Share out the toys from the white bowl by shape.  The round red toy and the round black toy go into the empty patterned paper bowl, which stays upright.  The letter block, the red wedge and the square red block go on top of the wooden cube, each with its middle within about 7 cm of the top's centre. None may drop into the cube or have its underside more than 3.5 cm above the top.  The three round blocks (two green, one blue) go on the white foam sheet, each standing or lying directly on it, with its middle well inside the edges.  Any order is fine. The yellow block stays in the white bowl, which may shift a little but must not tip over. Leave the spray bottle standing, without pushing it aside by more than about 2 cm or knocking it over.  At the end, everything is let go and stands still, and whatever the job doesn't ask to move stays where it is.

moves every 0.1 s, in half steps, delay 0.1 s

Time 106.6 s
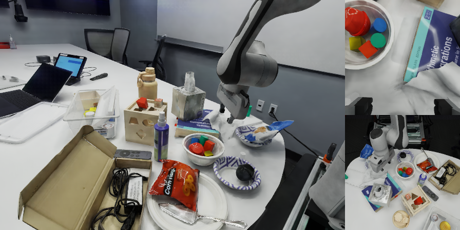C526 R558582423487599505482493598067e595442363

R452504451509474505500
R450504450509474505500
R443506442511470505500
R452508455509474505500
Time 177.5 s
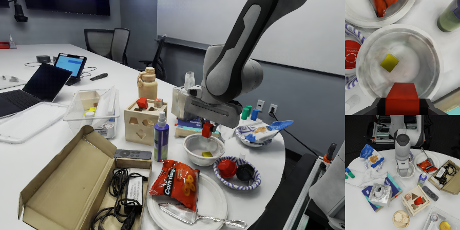C526 R539585403501600502421500562027e584443354

R516498480
R512498484
R507496487
R503494490
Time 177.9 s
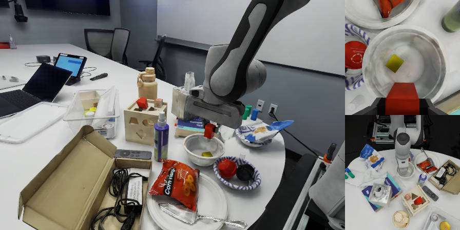C526 R541585401503600502422501562027e586442353

R501492494
R500492496
R500494500
hold
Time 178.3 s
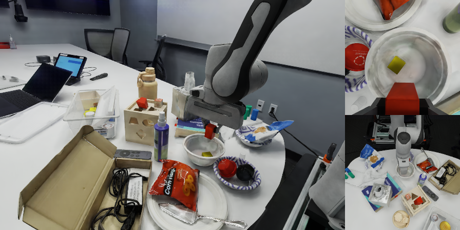C526 R541585401503600502422501563027e587442353

hold
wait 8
R489496509
R476488515
R453480528498506500500
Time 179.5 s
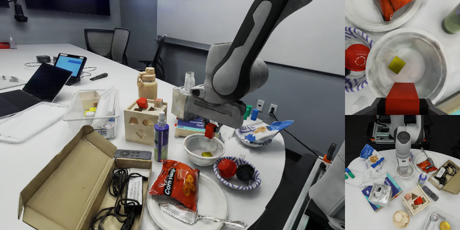C526 R541584401503600502422501563027e587441353

R432472540498516502500
R417468550498524504500
R412468555500528504500
R414476552498530502500
